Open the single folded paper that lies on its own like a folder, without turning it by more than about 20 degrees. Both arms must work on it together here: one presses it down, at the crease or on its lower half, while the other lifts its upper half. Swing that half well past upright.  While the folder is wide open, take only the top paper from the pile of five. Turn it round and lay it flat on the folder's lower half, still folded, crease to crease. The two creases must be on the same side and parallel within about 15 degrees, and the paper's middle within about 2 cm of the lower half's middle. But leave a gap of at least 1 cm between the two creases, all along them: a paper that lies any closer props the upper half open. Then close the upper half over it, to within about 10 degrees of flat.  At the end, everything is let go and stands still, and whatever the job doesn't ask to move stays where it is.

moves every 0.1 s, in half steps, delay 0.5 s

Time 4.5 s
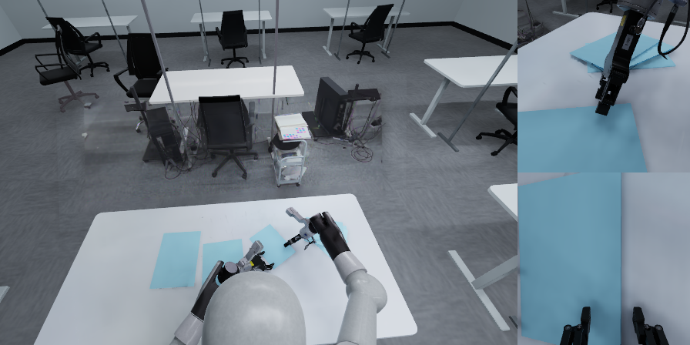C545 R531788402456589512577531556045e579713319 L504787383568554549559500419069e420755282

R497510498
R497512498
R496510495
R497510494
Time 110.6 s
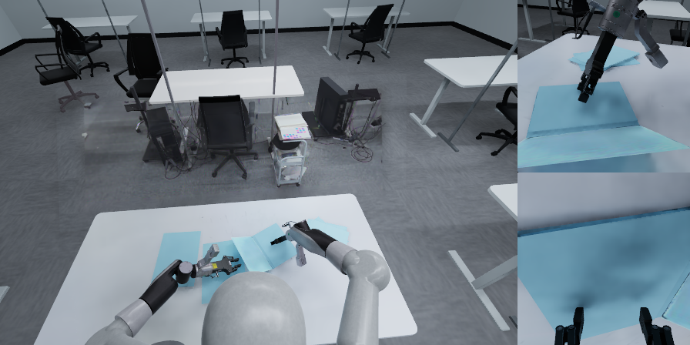C545 R516787406460587527416477450059e574691326 L468780375584542534540495408025e376723288

R499504497
R499504497
R499504497
R499504497
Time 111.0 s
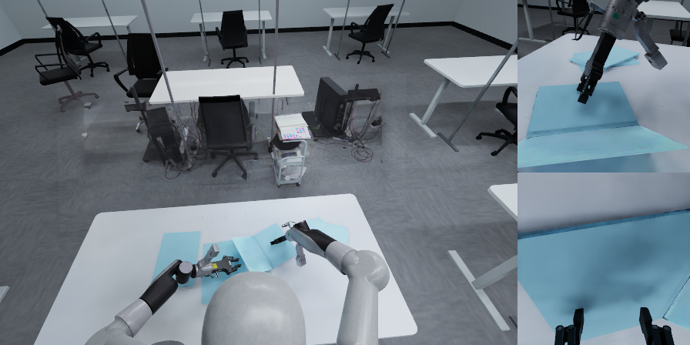C545 R515788406460587528416477450059e574692326 L468780375584542534540495408025e376723288

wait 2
R503502499
R506502501
R508502502
R510502503
R508502502
R508502502
R506502501
R506502501
R507502499
R506502501
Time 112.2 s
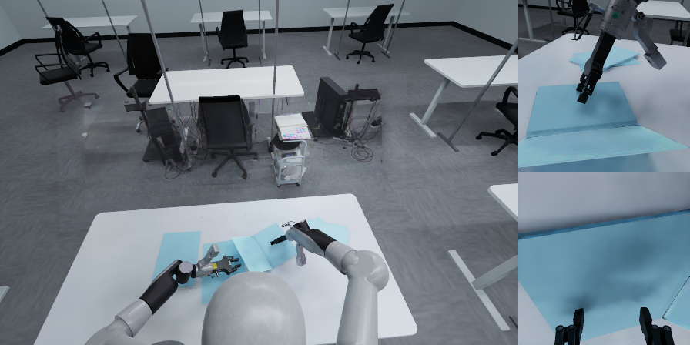C545 R516788406459587527417477450059e574692327 L468780375584542534540495408025e376723288

R504502500
R504502500
R503502499
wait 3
R497502496
R494502494
R487502490
R482500488
R483496486
R484494488
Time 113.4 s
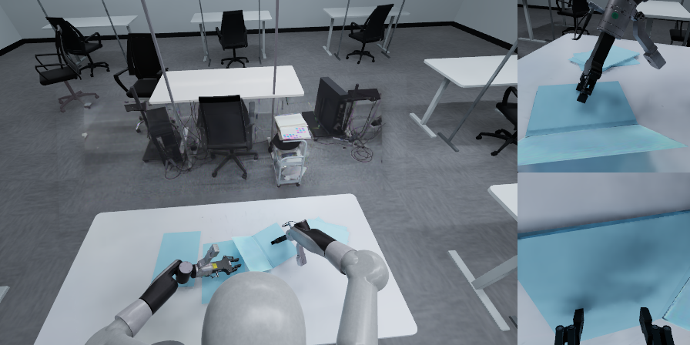C545 R516788407460587528416477450059e574692327 L468780375584542534540495408025e376723288

R488486493
R490480494
R473482492496500486500
R458484488492498470500
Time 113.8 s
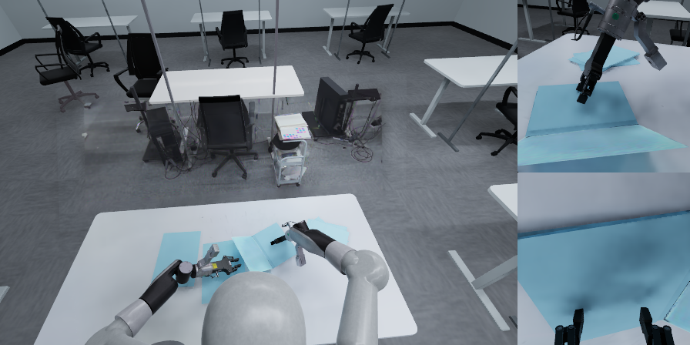C545 R516788406462588529416479450060e574692326 L468780375584542534540495408025e376723288

R436484487491494472500
R446486495495496476500
R459492495495496481500
R469492499499498490500
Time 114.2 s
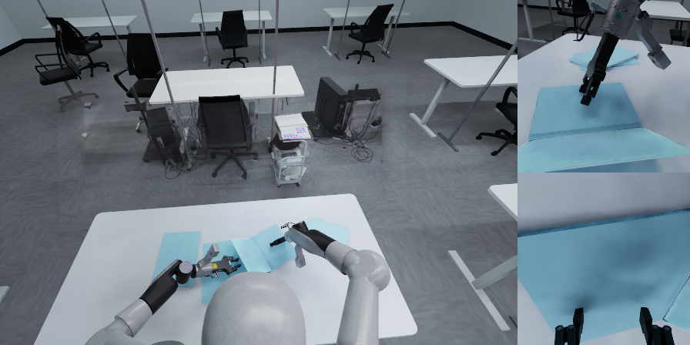C545 R515788404464590526415480451060e573691327 L468780375584542534540495408025e376723288

R474496501499498493500
R478500499498498492500
R473502499496498491500
R478502499498500492500
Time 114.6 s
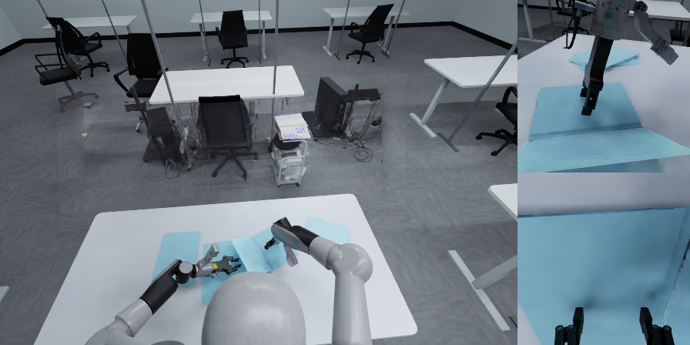C545 R509788400484597519413495451060e561689330 L468780375584542534540495408025e376723288

R478502499498500492500
R479502497498498492500
R478500499498498495500
R481496501
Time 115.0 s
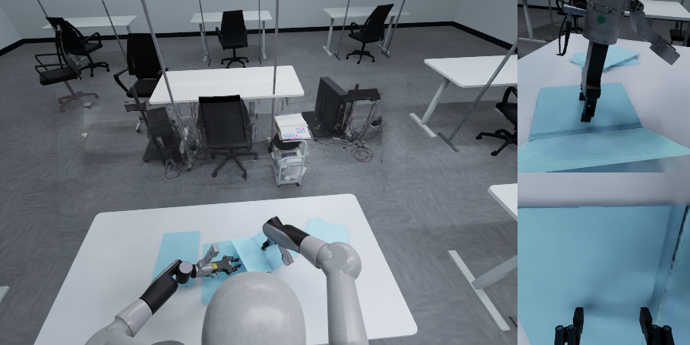C545 R506789399492598516414501450060e553690331 L468780375584542534540495408025e376723288

R486494504
R489494503
R490494501
R489494503
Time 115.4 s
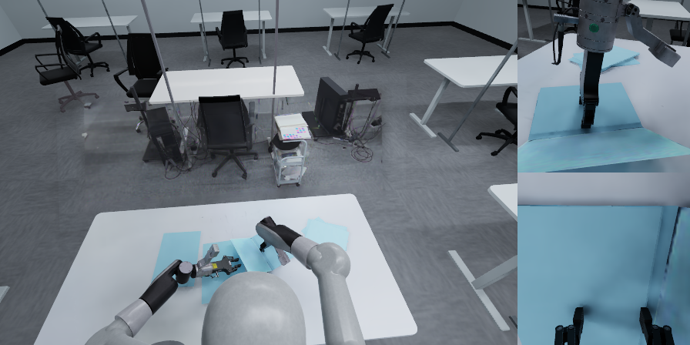C545 R504790398500599514414507449060e546692332 L468780375584542534540495408025e376723288

R489494503
R494496503
R496496503
hold
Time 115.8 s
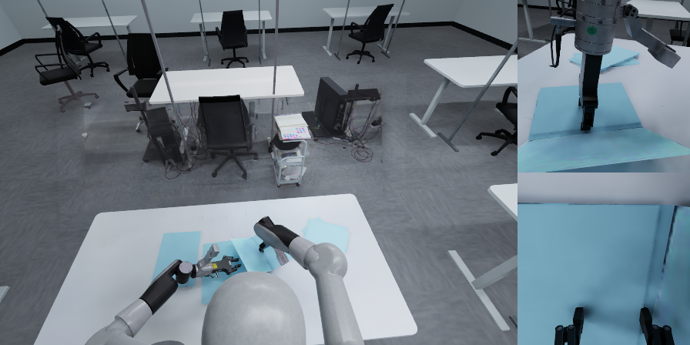C545 R504791398501599513414507449060e544693331 L468780375584542534540495408025e376723288

hold
hold
hold
R502504497
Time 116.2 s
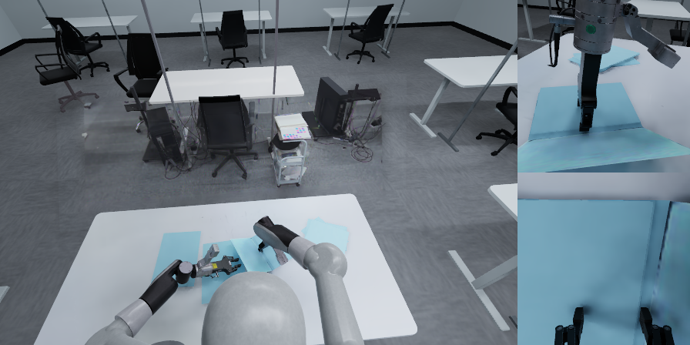C545 R502790399500599513414507449060e544693331 L468780375584542534540495408025e376723288

R504508493
R506510494
R505508498
R503506499
R503506499
R503504499
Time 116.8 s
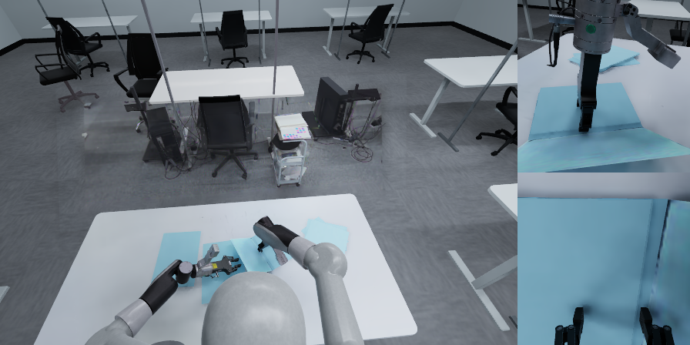C545 R502790398499599514414507449060e544692331 L468780375584542534540495408025e376723288

hold
hold
hold
hold
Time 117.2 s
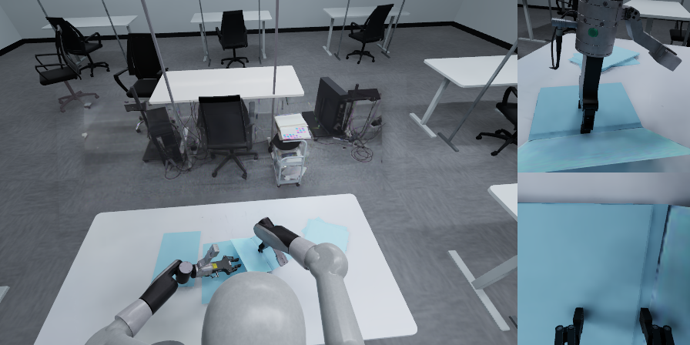C545 R502791398499599514414506449060e544693331 L468780375584542534540495408025e376723288

hold
hold
R502500501502500497500
R502498501504500493500
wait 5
R499498497
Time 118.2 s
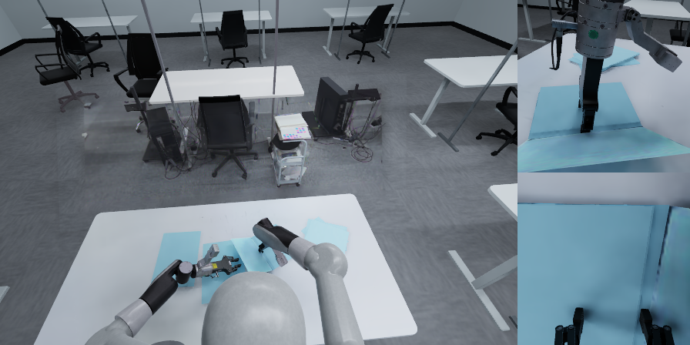C545 R503791398502599515414509449060e544693331 L468780375584542534540495408025e376723288

hold
hold
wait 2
R501498503
R503498504
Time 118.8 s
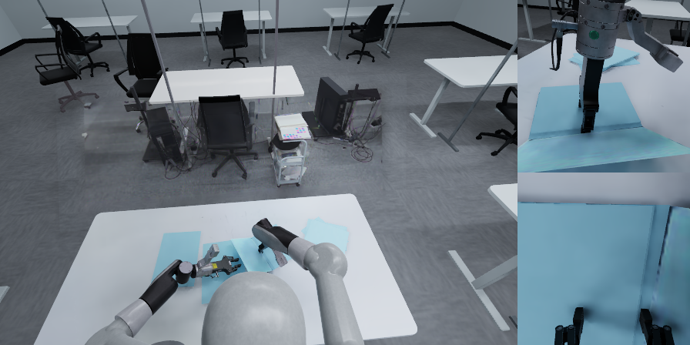C545 R503791398502599515415510449060e544693331 L468780375584542534540495408025e376723288

R503498502
R502498501
hold
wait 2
R500498500500500500491
